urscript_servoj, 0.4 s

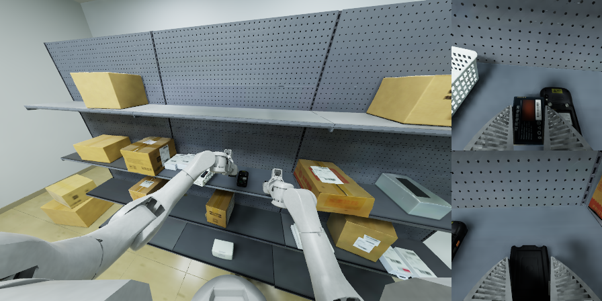R joints -72 0 -3 -122 24 -62 -37, 491 -253 42, 78 -21 -59, -26 -96 -1, 56. L joints 33 13 37 -89 -67 54 45, 584 -24 81, 71 -23 -66, -24 -97 8, 43. Base. Camera -106 26 592, 89 0 -46, 0 -100 0
servoj([-1.2547, 0.0050, -0.0595, -2.1223, 0.4215, -1.0892, -0.6444]) # right
rq_move(137) # right
servoj([0.5811, 0.2344, 0.6516, -1.5613, -1.1778, 0.9368, 0.7888]) # left
rq_move(164) # left
set_base([0.000, 0.000, 0.0000])

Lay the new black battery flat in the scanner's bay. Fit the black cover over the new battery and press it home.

servoj([-1.2636, -0.0865, -0.0235, -2.1585, 0.4686, -1.1402, -0.5424]) # right
rq_move(161) # right
servoj([0.5974, 0.1606, 0.6898, -1.5226, -1.1328, 0.8635, 0.8037]) # left
rq_move(185) # left
set_base([0.000, 0.000, -0.0003])
